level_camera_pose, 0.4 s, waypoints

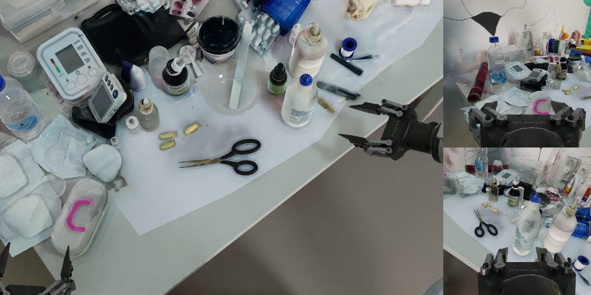R 225 1132 393, -71 59 39, 38 -15 91, 51. L -301 1115 172, 4 35 93, 100 2 -5, 96. Camera 1262, 0 96 29, 100 0 0
R556783348429559539538485591051 L425779293504535593600502495096

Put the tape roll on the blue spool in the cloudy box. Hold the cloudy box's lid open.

R566786375439579509498486599049 L424787286524543587596501473089
